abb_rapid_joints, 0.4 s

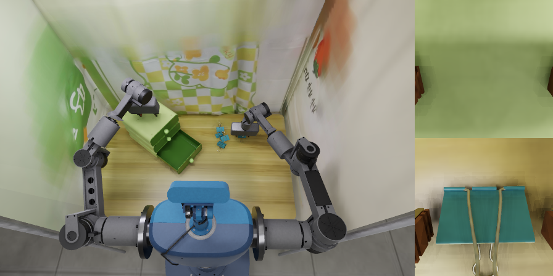R joints -2 96 -21 79 71 31, 560 -193 20, 24 -1 -97, -4 -100 0, 60. L joints -25 82 -43 -94 96 -35, 547 280 235, 21 0 -98, 1 -100 1, 68. Camera -116 -37 1232, 47 3 -88, 2 -100 -2
T_ROB_R: MoveAbsJ [-2.0,96.5,-20.9,79.1,71.3,31.5], vmax, fine, tool0;
T_ROB_R: g_MoveTo 59.7;
T_ROB_L: MoveAbsJ [-25.4,81.9,-42.6,-94.3,96.1,-35.0], vmax, fine, tool0;
T_ROB_L: g_MoveTo 68.0;

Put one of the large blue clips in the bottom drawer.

T_ROB_R: MoveAbsJ [-2.3,97.7,-19.0,79.0,71.1,30.8], vmax, fine, tool0;
T_ROB_R: g_MoveTo 27.9;
